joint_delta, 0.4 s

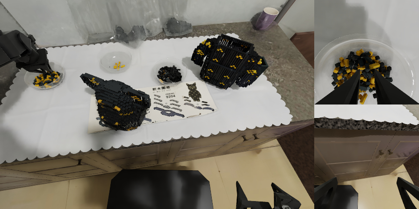R joints 60 7 -8 -119 -2 -3 2, 219 -285 -1, 85 -12 -52, -3 -98 17, 99. L joints 62 -51 -79 53 89 20 -58, 641 508 47, 19 8 -98, 34 -94 -1, 23. Torso joints 95. Base. Camera 218 26 502, 50 0 -87, 2 -100 1

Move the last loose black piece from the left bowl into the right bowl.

L491507501480502488510501 B500500500
